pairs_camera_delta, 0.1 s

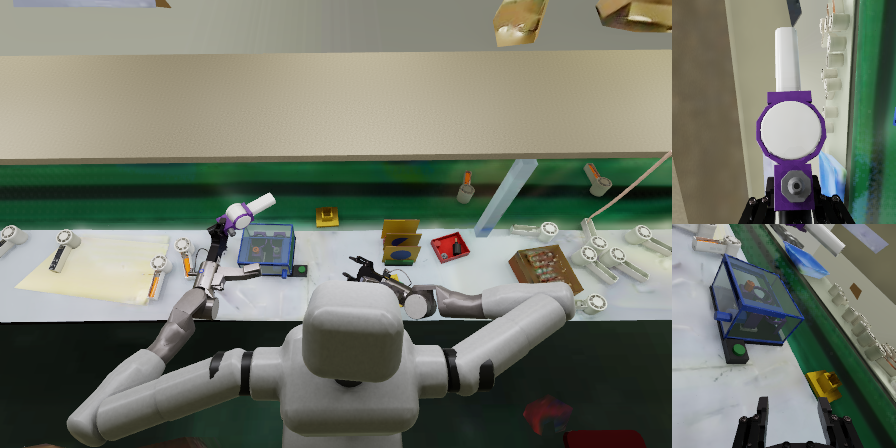R 45 136 1188, -75 -34 57, 38 -92 -6, 47. L -341 3 1145, 9 -83 55, -1 55 83, 30. Camera 1234, 0 -52 -85

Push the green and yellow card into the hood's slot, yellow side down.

R: position x=+0 y=+0 z=+0 grip=+1 | L: position x=+19 y=+2 z=+10 rotation rx=+1.0 ry=+1.4 rz=+1.2 grip=-30
